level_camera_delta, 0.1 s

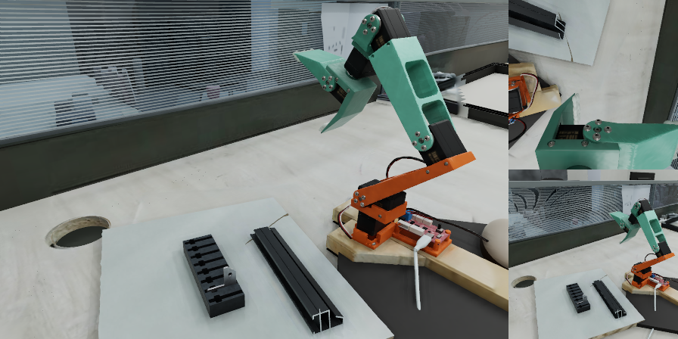R 88 124 442, -26 87 42, -54 -50 68, 82. Camera 298, 0 42 91, 100 1 0

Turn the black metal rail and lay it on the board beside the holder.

R496503499499498499471
